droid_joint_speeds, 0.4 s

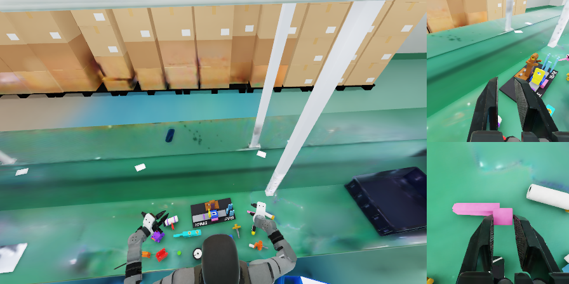R joints -24 -54 20 0 100 40 -53, 300 -255 40, 48 -18 -86, -34 -94 0, 20. L joints 16 73 27 -2 -64 9 -52, 283 254 234, 74 -63 -23, -65 -76 0, 17. Camera -47 25 1129, 66 -4 -75, -7 -100 -1

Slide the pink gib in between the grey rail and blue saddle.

[0.15, 0.04, -0.48, -0.73, 0.43, 0.55, -0.66, 1.00, 0.00, 0.00, 0.00, 0.00, 0.00, 0.00, 0.00, 0.80]
